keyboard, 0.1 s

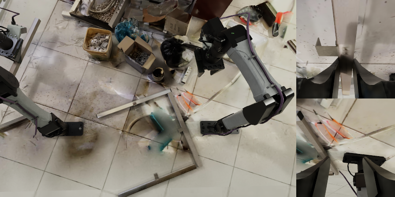R 283 747 246, -2 100 -2, 99 2 17, 54. L -599 822 327, 0 100 -1, 96 0 -29, 20. Camera 923, 4 99 17, 100 -4 0

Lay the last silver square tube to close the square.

L> d23 r9 s9 e3 x20
